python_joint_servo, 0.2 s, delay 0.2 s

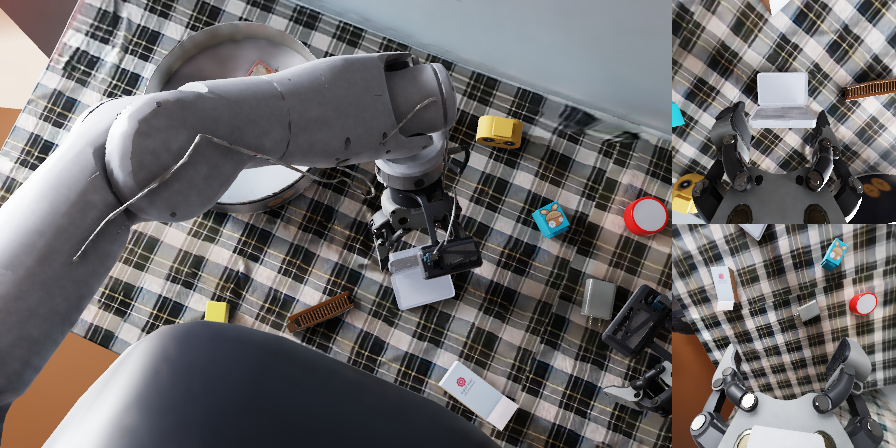R joints -75 -18 77 -109 -21 -52 65, 351 -309 152, 11 41 -90, 97 -26 0, 121. L joints 2 -95 42 -43 77 -51 46, 364 -42 42, -45 -37 -82, -63 77 0, 86. Camera 193 -1 999, 17 8 -98, 42 -91 0
right.servo_j([-1.311, -0.312, 1.339, -1.898, -0.359, -0.908, 1.137])
right.gripper.move(0.121)
left.servo_j([0.039, -1.656, 0.741, -0.742, 1.348, -0.896, 0.805])
left.gripper.move(0.086)

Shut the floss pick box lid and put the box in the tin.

left.servo_j([-0.142, -1.668, 0.756, -1.121, 0.899, -0.842, 0.073])
left.gripper.move(0.079)
